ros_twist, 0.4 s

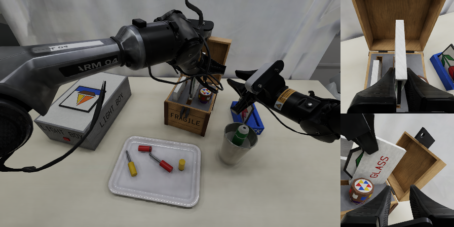R 413 -204 221, 84 52 -17, 53 -69 50, 25. L 445 -93 228, 69 -26 -68, -36 -93 0, 12. Camera 20 -22 492, 68 0 -73, 2 -100 1

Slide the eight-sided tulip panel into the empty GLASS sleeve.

right_twist: {linear: {x: 0.000, y: 0.000, z: 0.000}, angular: {x: 0.00, y: 0.00, z: 0.00}}
right_gripper: {position: 0.026}
left_twist: {linear: {x: 0.001, y: 0.001, z: -0.022}, angular: {x: 0.00, y: 0.00, z: 0.00}}
left_gripper: {position: 0.000}
